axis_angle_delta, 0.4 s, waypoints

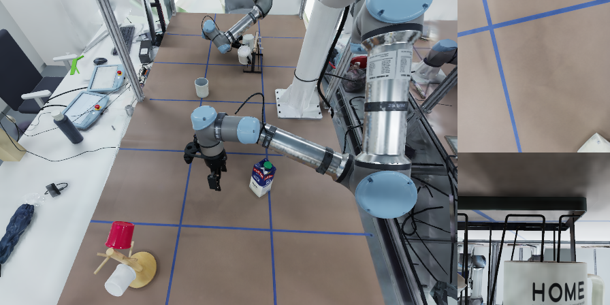R 313 -499 115, -98 10 -16, -11 -99 1, 87. L 428 689 235, -15 14 -98, -20 -97 -11, 88. Camera 384 1125 1028, 2 -58 -81, -100 -4 0

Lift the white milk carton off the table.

right position: 5.1 -0.5 2.8; rotation: -0.06 -1.00 -0.02 9.3; gripper: 8.8
left position: -5.4 -11.5 -3.9; rotation: 0.38 0.80 -0.46 36.1
